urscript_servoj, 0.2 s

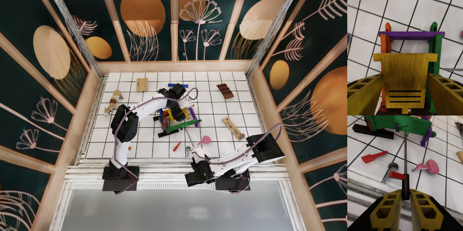R joints 106 78 32 -50 46 83, 77 -123 56, 71 10 -69, 32 -93 20, 14. L joints -42 117 97 -49 6 27, 340 -27 102, 19 -31 -93, -94 -34 -8, 75. Camera -182 3 951, 51 1 -86, -1 -100 -1
servoj([1.8510, 1.3589, 0.5564, -0.8792, 0.7982, 1.4551]) # right
rq_move(217) # right
servoj([-0.7352, 2.0501, 1.6881, -0.8508, 0.0979, 0.4737]) # left
rq_move(48) # left

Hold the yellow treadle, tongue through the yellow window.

rq_move(255) # right
servoj([-0.7404, 2.0587, 1.6859, -0.8605, 0.0954, 0.4882]) # left
rq_move(160) # left
